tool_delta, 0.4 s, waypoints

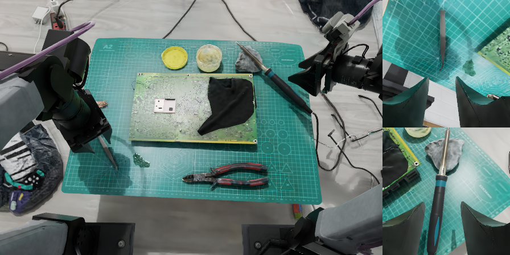R 249 545 356, -72 41 56, 63 4 78, 47. L -204 547 180, -7 99 8, 83 1 56, 34. Camera 631, -1 93 36, 100 1 0

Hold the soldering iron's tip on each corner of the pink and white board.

R514500494499501498501 L499500500501499500500
